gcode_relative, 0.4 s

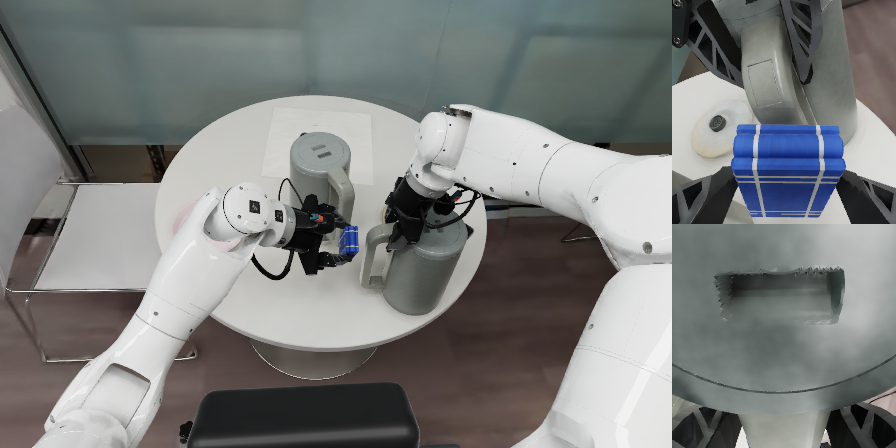R 496 -169 213, 0 24 -97, -100 2 1, 35. L 489 -94 198, 22 -76 -61, -94 0 -34, 51. Camera 7 4 870, 62 -9 -78, -6 -100 7

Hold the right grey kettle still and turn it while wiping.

T1 G91 G1 X-1.7 Y-0.7 Z0.3 A0.0 B0.3 C0.1 S0.0
T2 G91 G1 X1.7 Y-9.5 Z-0.5 A0.0 B-0.1 C-0.4 S10.7
